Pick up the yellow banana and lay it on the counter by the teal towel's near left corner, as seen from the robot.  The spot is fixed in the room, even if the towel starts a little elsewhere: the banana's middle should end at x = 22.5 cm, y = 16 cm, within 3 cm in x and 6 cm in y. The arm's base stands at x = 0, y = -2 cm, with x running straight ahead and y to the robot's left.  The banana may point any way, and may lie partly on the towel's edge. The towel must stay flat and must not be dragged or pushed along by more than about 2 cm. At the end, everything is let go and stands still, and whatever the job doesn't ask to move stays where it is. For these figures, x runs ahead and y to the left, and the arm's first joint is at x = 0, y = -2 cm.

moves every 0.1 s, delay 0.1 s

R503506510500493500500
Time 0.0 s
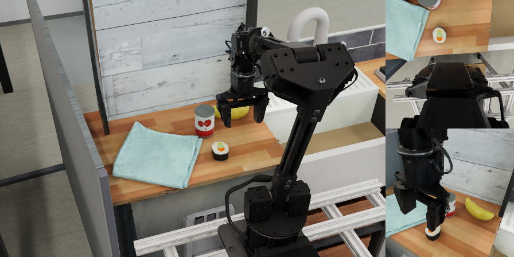C540 R525652434501600493402499480050

R507513521501485500500
R508516534502473501500
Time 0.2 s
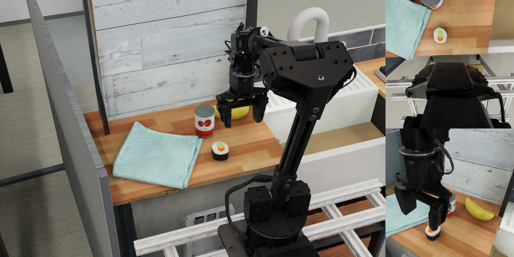C540 R525654436501600492405498468050

R510516543503465502500
R509515544502462502500
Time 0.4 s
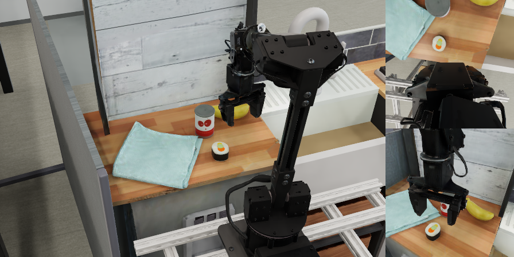C540 R526657445501600494418497442050

R508515542502461501500
R505516544503460501500
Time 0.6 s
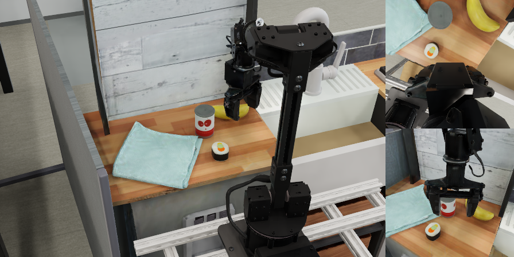C540 R527659453501600495440497420050

R503517545503460502500
R500520540502468502500
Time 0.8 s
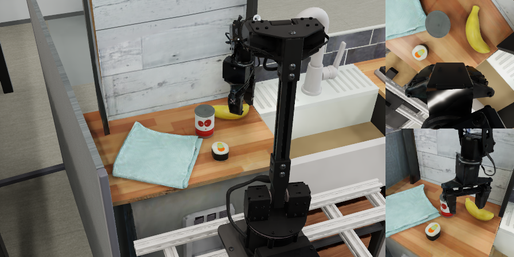C540 R527662462500600497468497405050

R497522537502476501500
R496519526501488501500
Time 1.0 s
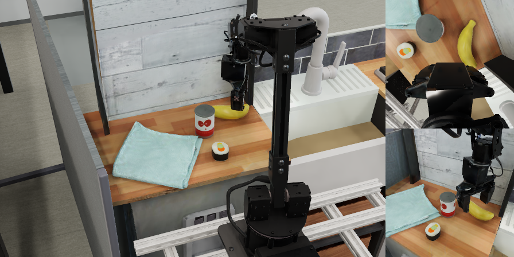C540 R526666469500600498486498401050

R495516517
R497508509
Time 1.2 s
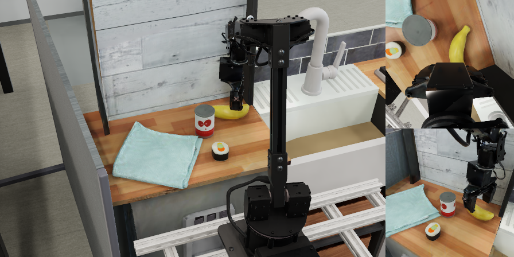C540 R525669473499600497488497401050

R500503505
R501500503
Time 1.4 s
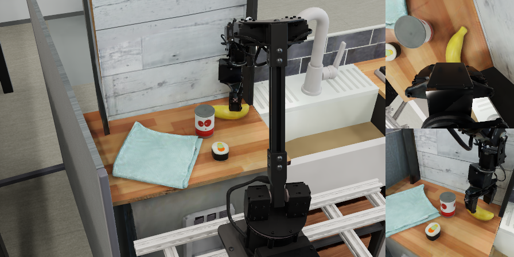C540 R525670474499600497488497401050

R501500502
hold
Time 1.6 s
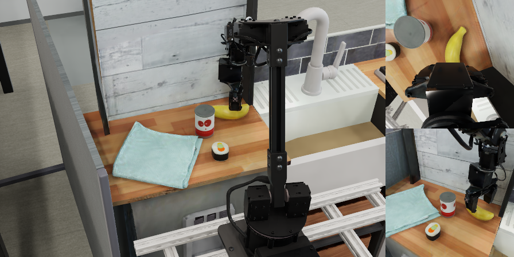C540 R525670474499600498488498401050

R501501502
hold
hold
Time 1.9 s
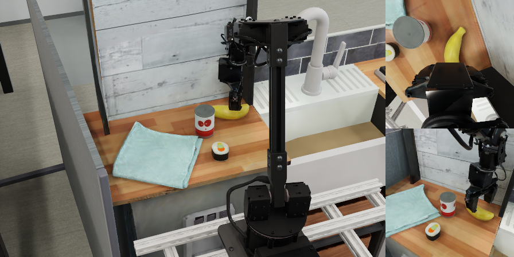C540 R525670474499600498488498401050

hold
hold
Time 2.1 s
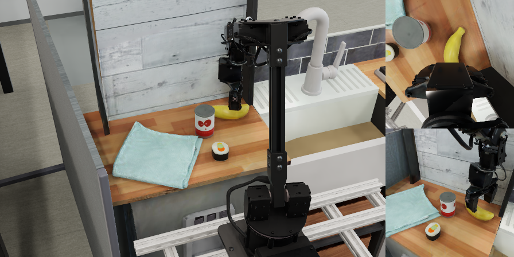C540 R525670474499600499488499401050

R496508501
R492516502501499499500
R491521501
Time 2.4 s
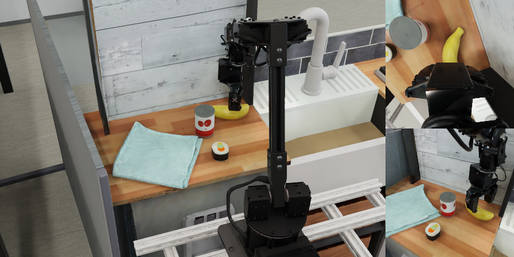C540 R524673475499600500489500401050

R490520499
R494515498
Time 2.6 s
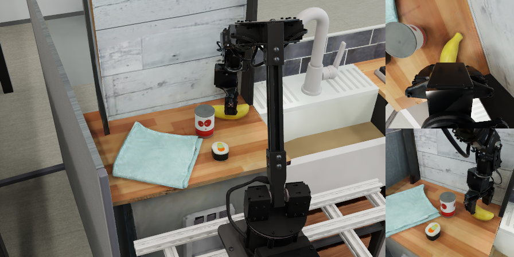C540 R522676476499600501489501401050

R497511498
R499505498499500500465
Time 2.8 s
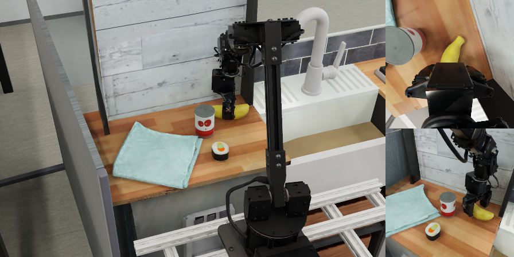C540 R522678476499600501490500401050

R499502499499500500465
R499501499500500500478
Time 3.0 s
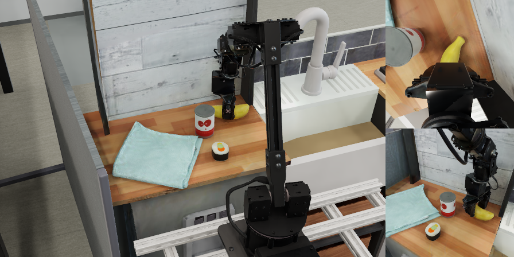C540 R522679476499600500490500401029

R499501498499500500486
R499501498499500500487
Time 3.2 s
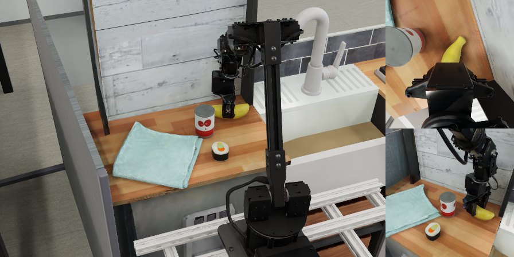C540 R522679476499600500490500401028

R499501498500500500488
R499501499
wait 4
R499490499
R499479499
R494461495500504500490
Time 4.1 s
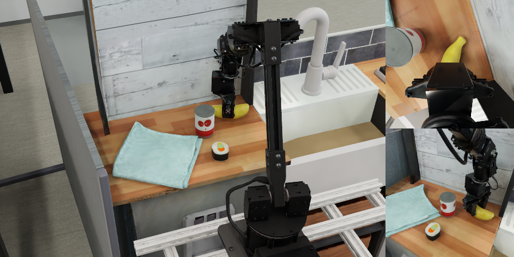C540 R521678475499600499490499401028

R489445493500506500490
R476444484502507500490
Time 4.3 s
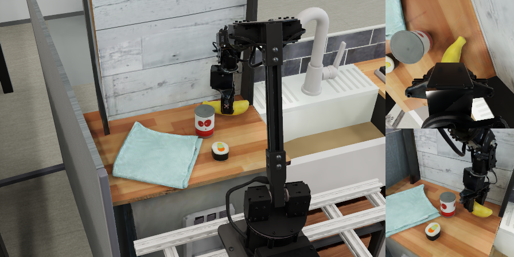C540 R519669472499600496484496401028

R465451475503510500490
R457468463502509499490
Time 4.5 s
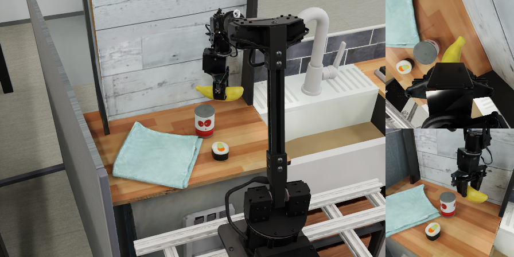C540 R512658469498600499475499403028

R454485456500509499490
R455499451500510499490
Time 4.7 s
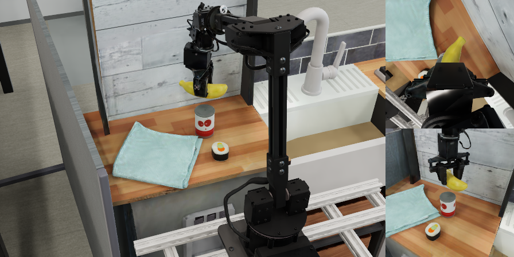C540 R502656460498600499466498406028

R457506451501510499490
R461513451501509499490
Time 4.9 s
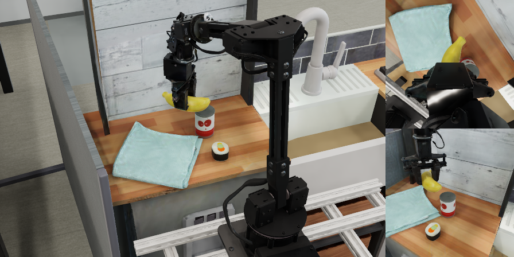C540 R493658449499600497456497410028

R462518451502508499490
R467525452501507499490
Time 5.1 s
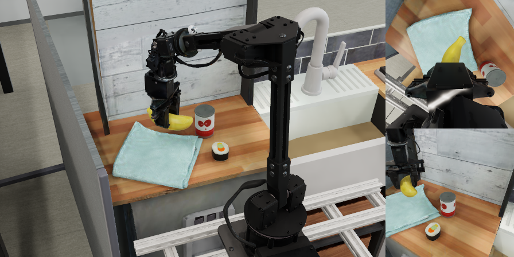C540 R486662439499600497448497415028

R469529452501506500490
R478530461501503499490
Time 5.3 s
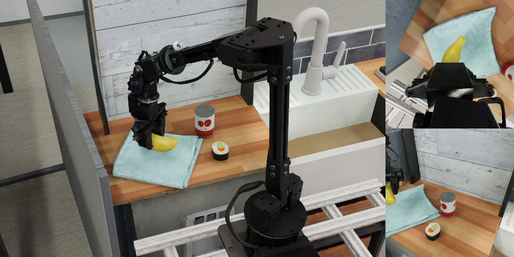C540 R479666429498600499442498419028

R484530471501500499490
R492523485
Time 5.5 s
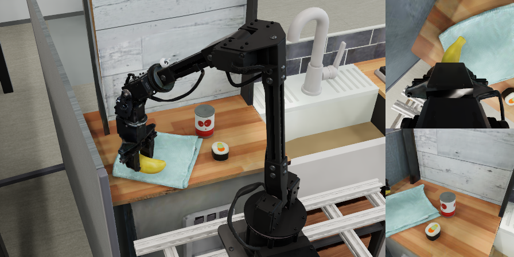C540 R475673423498600499441498419028

R497517492
R499510499
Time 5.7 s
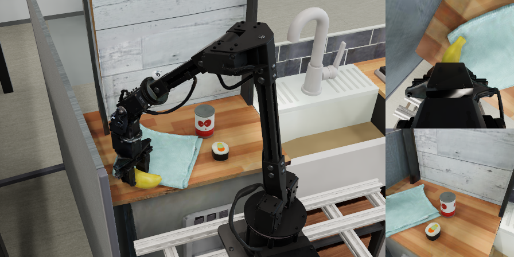C540 R474676421498600499441498419028

R500507501
R500503502
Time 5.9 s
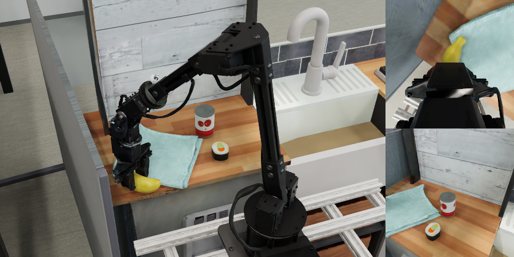C540 R474677421498600500441498419028

R501501501
R501501501
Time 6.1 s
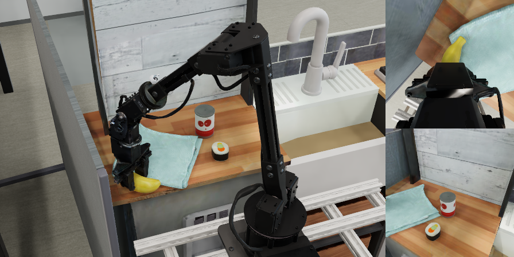C540 R474678421498600500441498419028

R501501502
hold
R502501501
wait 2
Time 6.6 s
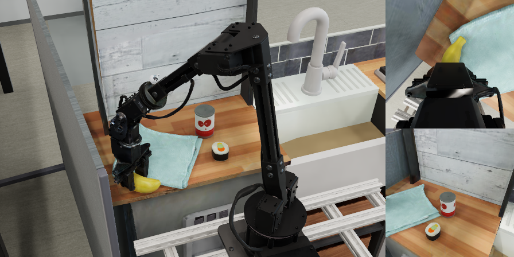C540 R474678421498600500442499419028

R500501501500500499514
R500501501500500499513
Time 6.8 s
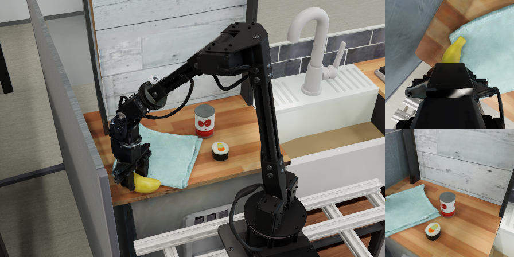C540 R474678421499600500442499419031

R501500500500500500509
R499497501
